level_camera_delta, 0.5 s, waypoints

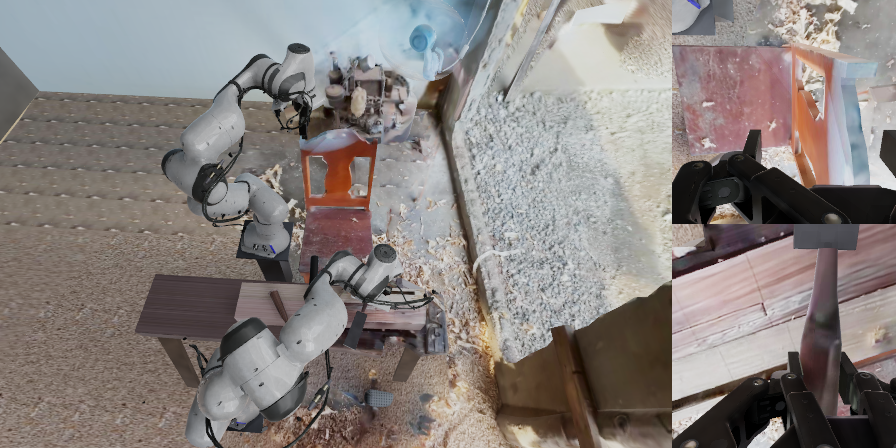R 129 1224 423, -4 100 0, -93 -4 37, 31. L -118 951 988, -1 100 3, 7 -3 100, 88. Camera 1391, 0 86 51, 100 0 0

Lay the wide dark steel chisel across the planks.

R460526487501460496470 L500500500500500500501
